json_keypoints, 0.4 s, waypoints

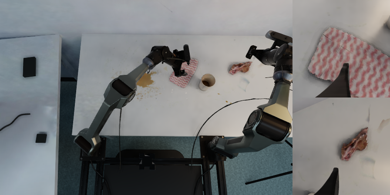R 384 -455 239, 44 -18 -88, -37 -93 0, 100. L 405 -151 80, 4 -66 -75, -100 -8 2, 71. Camera -40 44 964, 30 0 -96, 3 -100 1
{"right": {"points": [330.4, -433.9, 344.4, 406.0, -399.3, 239.2, 361.4, -510.5, 238.8]}, "left": {"points": [400.0, -71.8, 170.4, 359.7, -154.6, 80.9, 450.5, -146.9, 79.4]}}

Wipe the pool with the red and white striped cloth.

{"right": {"points": [330.4, -433.8, 344.4, 406.1, -399.2, 239.2, 361.4, -510.4, 238.8]}, "left": {"points": [417.6, -92.8, 106.2, 382.0, -171.7, 16.0, 452.1, -170.0, 14.2]}}
